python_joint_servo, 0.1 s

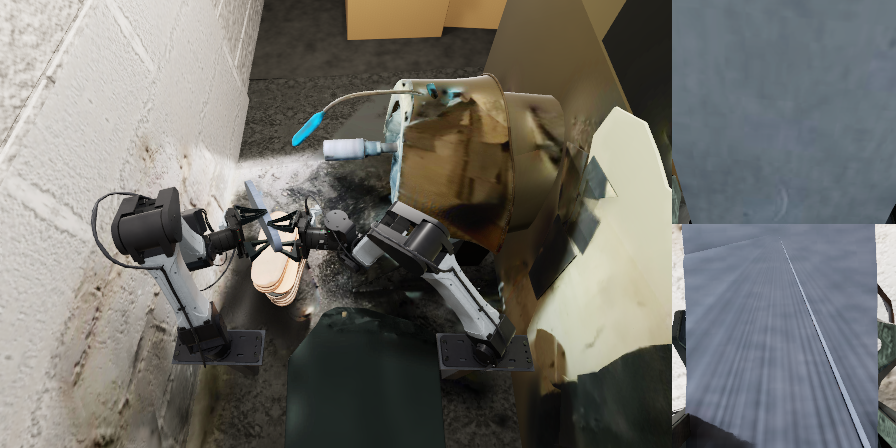R joints 53 141 68 70 -31 107, 275 197 409, 11 99 -6, -33 -2 -94, 78. L joints 17 114 24 45 76 -68, 304 231 394, 44 -88 -17, 41 3 91, 98. Camera -163 10 1274, 48 3 -88, 2 -100 -2
right.servo_j([0.925, 2.469, 1.180, 1.219, -0.537, 1.866])
right.gripper.move(0.078)
left.servo_j([0.292, 1.989, 0.416, 0.793, 1.330, -1.190])
left.gripper.move(0.098)

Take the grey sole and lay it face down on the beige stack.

right.servo_j([0.924, 2.465, 1.181, 1.220, -0.563, 1.862])
right.gripper.move(0.050)
left.servo_j([0.336, 1.951, 0.444, 0.390, 1.354, -0.869])
